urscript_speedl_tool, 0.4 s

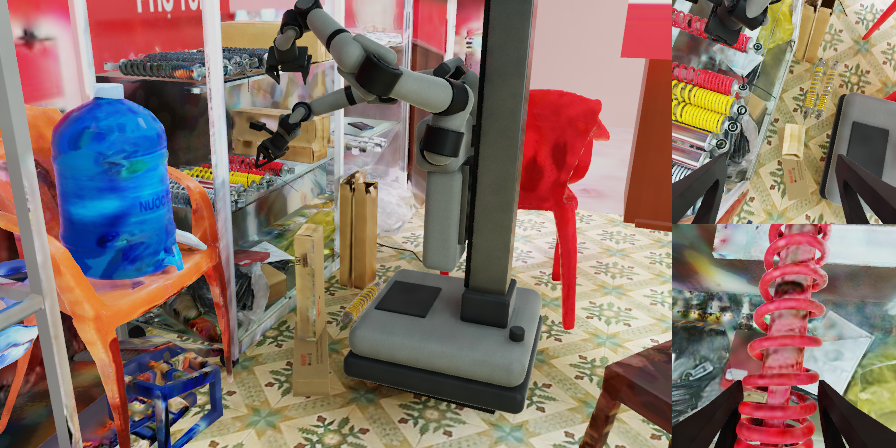R -248 550 2093, -61 76 22, 36 1 93, 47. L -118 235 1767, 8 79 60, 99 0 -13, 68. Camera 1071, 0 34 94, 100 0 0

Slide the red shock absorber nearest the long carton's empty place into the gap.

speedl(in_tool([0.003, -0.003, -0.001, 0.00, 0.01, -0.01]), a=5) # right
rq_move(255) # right
speedl(in_tool([0.000, 0.000, 0.000, 0.00, 0.00, 0.00]), a=5) # left
rq_move(56) # left
